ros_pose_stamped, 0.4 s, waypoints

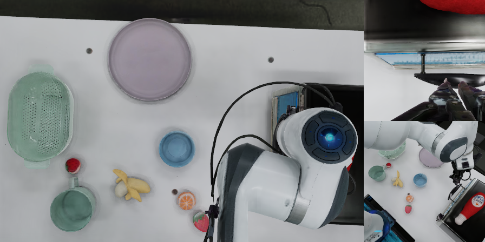R 503 -262 261, -1 -22 -97, -100 4 0, 9. Camera 497 30 1063, 5 -4 -100, 2 -100 4
pose: {position: {x: 0.5034, y: -0.2615, z: 0.2608}, orientation: {x: 0.688, y: -0.717, z: 0.077, w: 0.083}}
gripper: {position: 0.0087}

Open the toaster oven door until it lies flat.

pose: {position: {x: 0.5047, y: -0.2909, z: 0.2163}, orientation: {x: 0.691, y: -0.717, z: 0.060, w: 0.062}}
gripper: {position: 0.0082}
